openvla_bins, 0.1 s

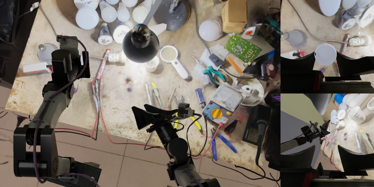R 7 48 1019, -45 -87 19, 46 -5 88, 86. L -239 -111 1143, 5 -57 82, 100 3 -4, 72. Camera 1154, 0 -21 -98

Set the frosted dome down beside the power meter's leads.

128 128 128 128 128 128 255 128 128 127 129 128 128 179
